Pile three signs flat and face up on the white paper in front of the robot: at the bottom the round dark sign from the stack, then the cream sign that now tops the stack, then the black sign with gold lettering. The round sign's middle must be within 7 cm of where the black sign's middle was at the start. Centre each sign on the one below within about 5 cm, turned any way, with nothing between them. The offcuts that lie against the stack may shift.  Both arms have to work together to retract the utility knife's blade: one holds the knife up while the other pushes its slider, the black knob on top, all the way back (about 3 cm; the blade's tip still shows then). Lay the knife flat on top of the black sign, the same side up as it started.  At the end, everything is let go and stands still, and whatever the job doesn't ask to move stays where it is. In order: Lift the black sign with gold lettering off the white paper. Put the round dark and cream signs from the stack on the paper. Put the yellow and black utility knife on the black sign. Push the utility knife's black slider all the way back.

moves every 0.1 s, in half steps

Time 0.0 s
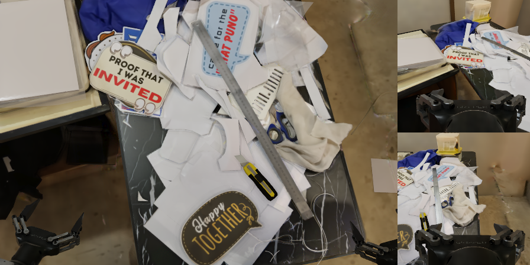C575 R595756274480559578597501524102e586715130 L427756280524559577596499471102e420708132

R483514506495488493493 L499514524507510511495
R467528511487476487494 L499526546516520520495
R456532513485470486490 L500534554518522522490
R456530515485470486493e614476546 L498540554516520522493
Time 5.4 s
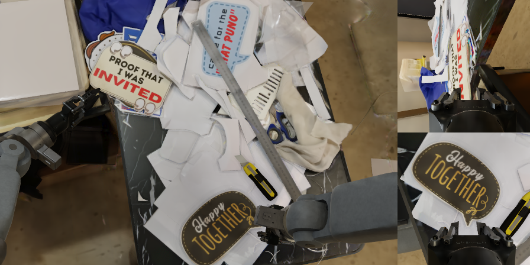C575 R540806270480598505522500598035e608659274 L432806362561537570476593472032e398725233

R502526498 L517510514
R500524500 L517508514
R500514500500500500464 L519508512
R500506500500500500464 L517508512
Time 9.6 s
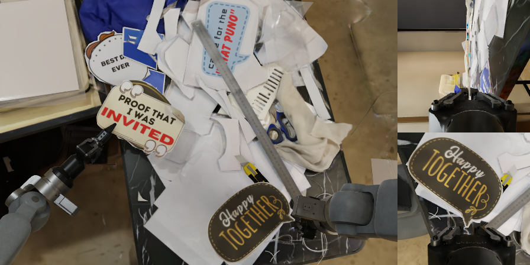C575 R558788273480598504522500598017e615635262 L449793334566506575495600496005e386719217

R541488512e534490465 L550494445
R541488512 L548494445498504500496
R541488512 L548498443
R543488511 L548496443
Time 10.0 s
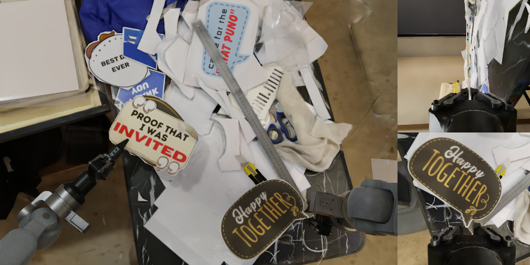C575 R566786274480598504522500598017e620632257 L457792323567507574494600496005e383717212

R543488511 L550498443498504500496
R525492509 L548498443
R509498507 L546494445e495498469
L549498441498504500496e497498468
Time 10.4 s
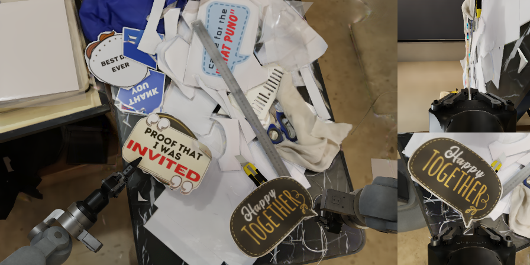C575 R570785275480598505522500597017e621630254 L466793311569509572493600494005e382715207

L548494445
L548490449498502500496
L546494445
L546496443498504500496
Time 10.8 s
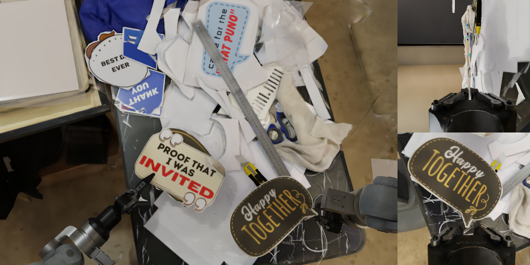C575 R571785276480598505522500597017e621630254 L475792300569510571493599493005e381714203

L549498441
L544496444500504500496
L546498443498504500496
L546498445
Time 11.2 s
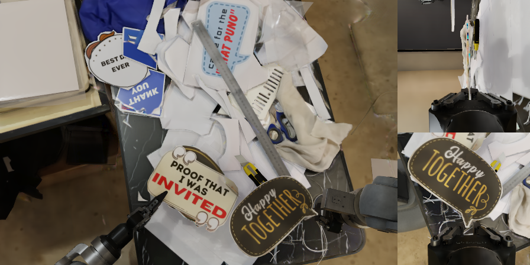C575 R571785276480598505522500597017e622630254 L483792289571511570491599493005e381714200

L550496443498502500496
L551496441
L548494443498504500496e507510471
L548498443e509510471
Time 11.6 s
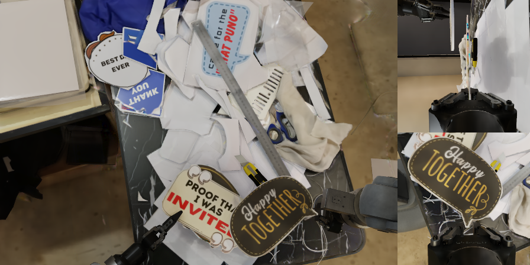C575 R571785276480598505522500597017e622630254 L492792277572513568490599491005e382716196

L544496448498502500496
L539514454494502503496
L534530461491502507496
L520540480489500511496
